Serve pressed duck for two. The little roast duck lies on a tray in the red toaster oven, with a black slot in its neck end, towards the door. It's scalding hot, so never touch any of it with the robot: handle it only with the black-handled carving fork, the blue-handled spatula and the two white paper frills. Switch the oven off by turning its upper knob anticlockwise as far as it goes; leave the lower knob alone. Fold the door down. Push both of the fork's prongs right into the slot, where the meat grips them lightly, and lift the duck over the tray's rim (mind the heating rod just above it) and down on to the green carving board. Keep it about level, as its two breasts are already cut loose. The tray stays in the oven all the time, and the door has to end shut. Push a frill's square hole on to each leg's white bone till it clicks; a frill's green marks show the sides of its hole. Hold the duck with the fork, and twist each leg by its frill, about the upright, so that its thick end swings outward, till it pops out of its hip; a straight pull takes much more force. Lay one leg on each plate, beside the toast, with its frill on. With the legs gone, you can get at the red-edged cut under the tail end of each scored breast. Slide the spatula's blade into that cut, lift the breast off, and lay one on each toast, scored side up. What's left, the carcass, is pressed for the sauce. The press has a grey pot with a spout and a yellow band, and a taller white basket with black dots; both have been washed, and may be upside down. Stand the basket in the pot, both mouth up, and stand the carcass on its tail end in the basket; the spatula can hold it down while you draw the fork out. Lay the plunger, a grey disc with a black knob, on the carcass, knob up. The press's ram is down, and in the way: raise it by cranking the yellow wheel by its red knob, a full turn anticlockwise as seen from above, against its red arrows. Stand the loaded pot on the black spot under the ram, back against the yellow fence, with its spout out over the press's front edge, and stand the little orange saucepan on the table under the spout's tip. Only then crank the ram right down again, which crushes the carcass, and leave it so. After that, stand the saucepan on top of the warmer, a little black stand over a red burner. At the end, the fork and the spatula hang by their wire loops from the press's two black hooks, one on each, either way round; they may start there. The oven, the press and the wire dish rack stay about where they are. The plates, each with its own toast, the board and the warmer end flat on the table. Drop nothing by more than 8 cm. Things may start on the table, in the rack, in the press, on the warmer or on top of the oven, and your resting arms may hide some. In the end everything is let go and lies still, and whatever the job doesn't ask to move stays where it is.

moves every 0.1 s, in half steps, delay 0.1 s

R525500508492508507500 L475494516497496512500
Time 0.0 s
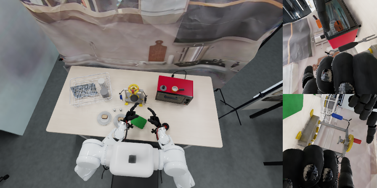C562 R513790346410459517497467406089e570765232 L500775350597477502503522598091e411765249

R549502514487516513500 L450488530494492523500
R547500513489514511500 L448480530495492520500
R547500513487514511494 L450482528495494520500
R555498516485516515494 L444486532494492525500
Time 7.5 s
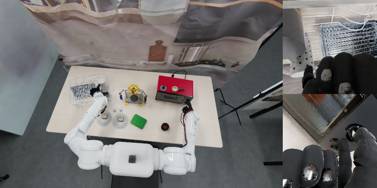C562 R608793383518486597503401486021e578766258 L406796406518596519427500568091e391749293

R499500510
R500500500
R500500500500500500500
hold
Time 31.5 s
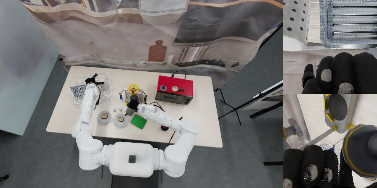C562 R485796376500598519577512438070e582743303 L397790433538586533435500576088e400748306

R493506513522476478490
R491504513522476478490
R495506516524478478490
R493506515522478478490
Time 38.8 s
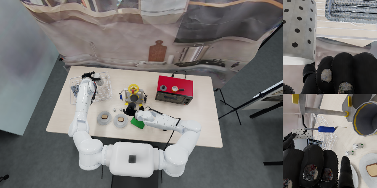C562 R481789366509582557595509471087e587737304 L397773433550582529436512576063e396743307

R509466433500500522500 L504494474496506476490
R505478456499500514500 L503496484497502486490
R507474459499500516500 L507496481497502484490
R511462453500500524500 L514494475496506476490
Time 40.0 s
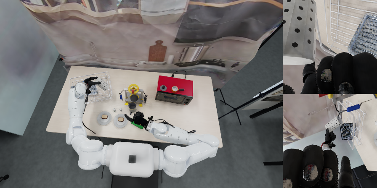C562 R490763342469576558577555469087e606731280 L407768417586548515460547578063e392747298

R521448515500502532500 L534490465494504468490
R517462513502500522500 L522496474496502478490
R518472525501502518500 L520496476495500480490
R523462538500502526500 L528492470494502472490
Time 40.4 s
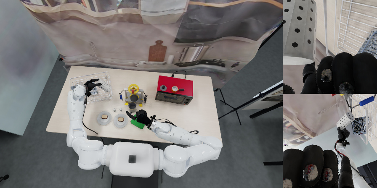C562 R492754344456569558566568469087e608729277 L411767411593534512469556577063e393750294

R525466538500502522500 L526494472496502476490
R523468542501502518500 L524496474494500478490
R524464552502502522500 L528492472494502474490
R524460560502504524500 L532494470496502474490
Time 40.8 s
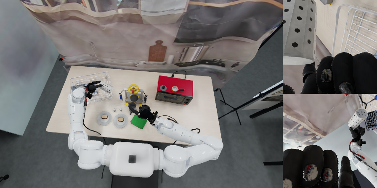C562 R496746352445561557553578468087e608728277 L416765406598518510480563575063e394753291

R523464565502504522500 L530494470496500474490
R521466565501502520500 L532494470494500474490
R523468567501502518500 L530494470494500474490
R515480545503502510500 L521496480497500484490
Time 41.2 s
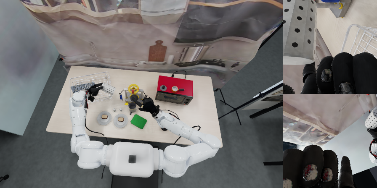C562 R500738364436551558539586467087e606730280 L423763400600500510493568573063e398757286

R507496520 L530494474496498478490
R502502504 L545488461496498466490
R502502502 L555492452493498462490e536532449
R502504502 L553490452493496464490e540530447
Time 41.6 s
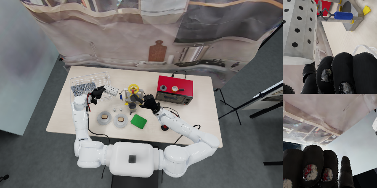C562 R501736367435548559536587468087e605731282 L429762395598485510503571571063e402761282

R502504502 L534494467496498478490
R502504502 L536494469496496478490
R502504502 L545488463496494470490
R502504502 L544494465496498474490
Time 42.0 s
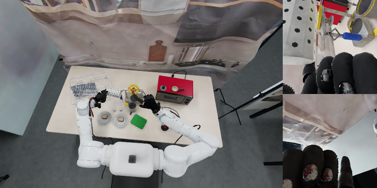C562 R501736367435548559536588468087e605731282 L439759386592464514518571568063e410767272

R502504502 L540492469498496478490
L550490464498492474490
L551492462496494474490
L552492464498496478490
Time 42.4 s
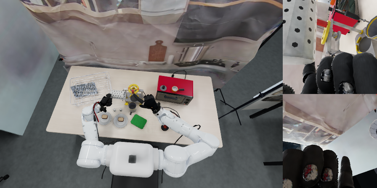C562 R502737367436548559536587468087e605731282 L449758379584448518528568567063e422770264

L558490464498494476490
L562492463498494476490
L540494475499496484490
L533494484499498490490
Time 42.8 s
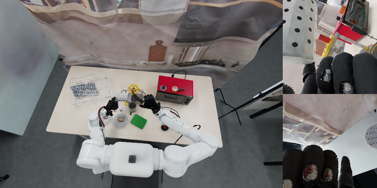C562 R502737367436549559537587468087e605731282 L459756373574437522535565568062e435771255

L535496487499498492490
L537496485499498492490
L529498488500498494490
L523498490
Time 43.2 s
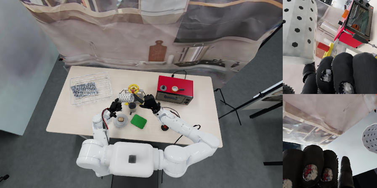C562 R502737367436549559537587468087e605732282 L465756370571433524537563568062e440770251

L520498493502500496490
L518498495
L516500495500498496490
L516500495
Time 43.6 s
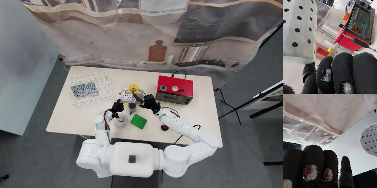C562 R502737367436549559537587468087e605732282 L469755369569431523538562569062e443770249

L516498493500498496490e497498488
L510498495e491498491
L506502498
L502500500
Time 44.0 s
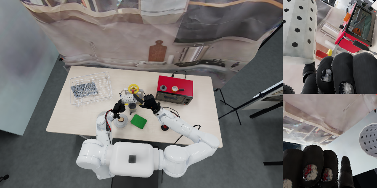C562 R502737367436549559537587468087e605732282 L471755368567430525539562569062e444769247

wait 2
R480512503
R466522506
R466524506
R475520508496502500500
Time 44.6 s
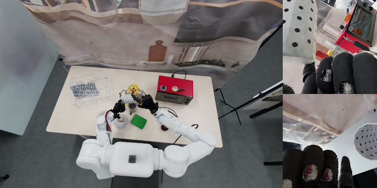C562 R498739368435548559537588469087e603734284 L471755368567430524539561569062e444769247

R478518508
R482514505
R486512507
R490508505
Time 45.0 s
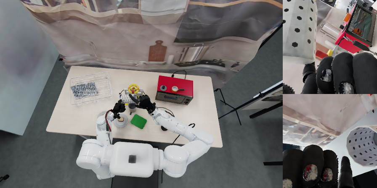C562 R493742369436549559536587467087e600737287 L471755368567430524539561569062e444769247

R492508507
R493508509
R491508509
R491508509
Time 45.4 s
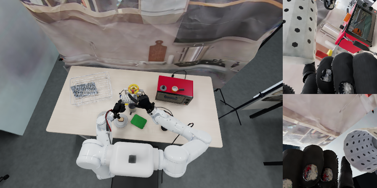C562 R492743371436549559536587467087e598739288 L471755368567430524539561569062e444769247

R494506504500500500460
R498502502500500500460
R500500502500500500460
R502500504500500500460
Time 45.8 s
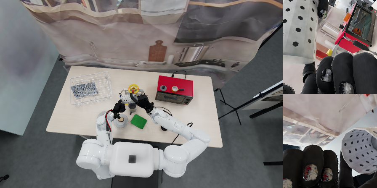C562 R490744371435549559536587468062e597740289 L471755368567430525539562569062e444769247

R502500504500500500460
R502500502498502500460
R502500502
hold
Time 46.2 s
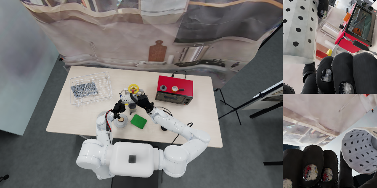C562 R490744371435549559536587468062e597740289 L471755368567430525539562569062e444769247

hold
hold
hold
hold
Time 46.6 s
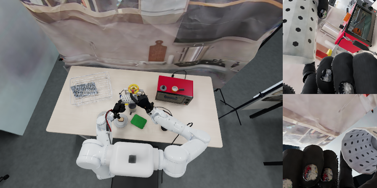C562 R490744371435549559536587467062e597740289 L471755368567430525539562569062e444769247

hold
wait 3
L500498498500500500514
hold
L500500500500500500528
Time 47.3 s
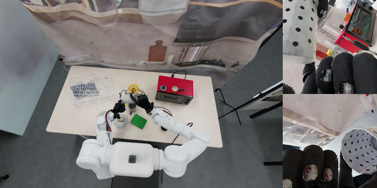C562 R490744371435549559536587467062e597740289 L471755368567430525539562569062e444769247

L498504502500500500520
L486516501498500500508
L474526500
L472528500
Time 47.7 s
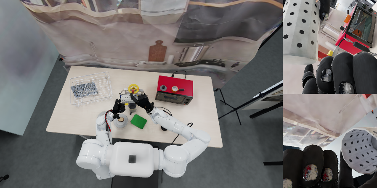C562 R491744371436549559536587466062e597740289 L471755367567429523540560569087e443769247

L482520501
L486518501e484500497
L486518499
L486522501
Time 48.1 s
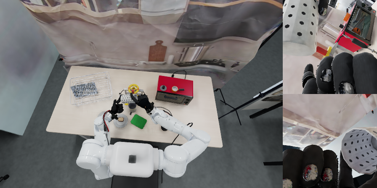C562 R491744371436549559536587467062e597740289 L466757367567429523540560569088e440769247

L486520501
L484518501
L484518501
L488516501
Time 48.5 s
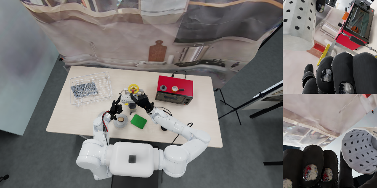C562 R491744371436549559536587467062e597740289 L464760366567429523540561569088e439769247

L492512501
L496508502
L496508502
L496508502
L498508502
L498508502
L498506502
L498506502
L498506502
L498504502
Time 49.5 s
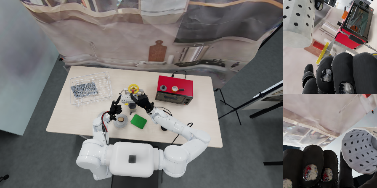C562 R491744371436549559536587467062e597740289 L463761366567430524540561569088e438769247

hold
hold
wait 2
R494514506499498484490 L497498510511504513500
R491526511498498468490 L493494521522508524500
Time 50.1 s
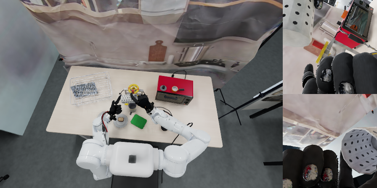C562 R490745371437551558538586467062e597739290 L463762367569431523538561569088e437769248

R493526517497498462490 L494490525526510528496
R491522513497496464490 L496490524526510528500
R489520511497496464490 L496490524526512528492
R489522509495498464490 L496490524524512528494
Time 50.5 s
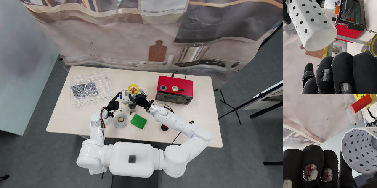C562 R489752375452567556560572465062e598735293 L461760372582444507531555578083e428771256

R487520509497496464490 L496492524524510528492
R485520509497496464490 L496490524526510528495
R487522511497498462490 L496492524526512528493
R489524513497498462490 L496492524524512528494
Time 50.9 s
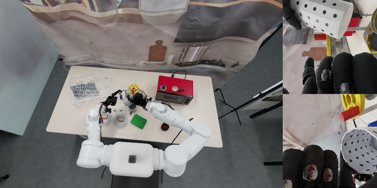C562 R487757377471580553578552465062e596731298 L459758377592463492525546585071e419770265

R489524515497496464490 L496492524524510528492
R491524517497498464490 L496490524526510528495
R491524517497498462490 L496492524524512528492
R489524515497498462490 L496492524524512528495
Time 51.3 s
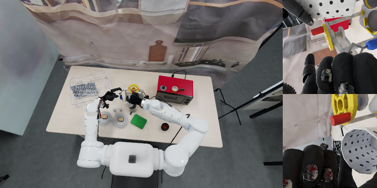C562 R485763379493586550590527466062e591728306 L457757382597485481523535591060e413767274

R489526517497498462490 L496492524524510528492
R489528515495498462490 L498492524524510528494
R493538513498498476490 L498492522524512528493
R497542508499500488490 L497492520522512526495
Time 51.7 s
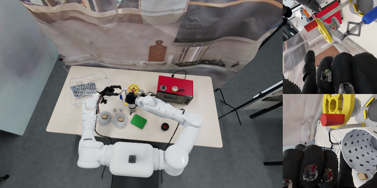C562 R483769382514587548594502467062e584725314 L456755388596510474523523594048e407764283

R502538502498500494490 L499494514515508517500
R500516498 L499496514515508519500
R500504500 L497496520522508524500
L497494514515506517500
